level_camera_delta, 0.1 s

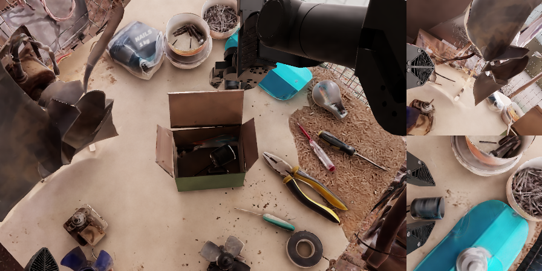R 66 808 439, -15 97 22, 99 15 -1, 53. L -256 665 50, -20 26 94, 72 69 -4, 0. Camera 831, 0 93 36, 100 0 0

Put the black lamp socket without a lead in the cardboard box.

R502503500501499499467 L500500500
